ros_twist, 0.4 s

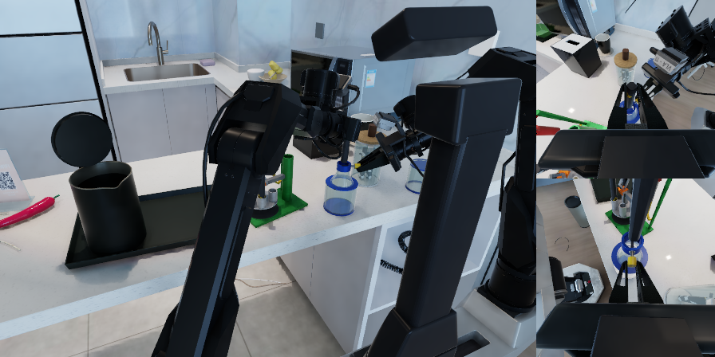R 350 -192 126, 36 77 -53, 91 -41 3, 12. L 366 -149 235, 45 -83 -32, -88 -47 0, 16. Camera -278 333 533, 80 -34 -49, -39 -92 0

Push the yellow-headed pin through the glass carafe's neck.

right_twist: {linear: {x: -0.021, y: -0.048, z: 0.002}, angular: {x: 0.00, y: 0.00, z: 0.00}}
right_gripper: {position: 0.000}
left_twist: {linear: {x: 0.002, y: -0.001, z: 0.000}, angular: {x: 0.00, y: 0.00, z: 0.00}}
left_gripper: {position: 0.000}
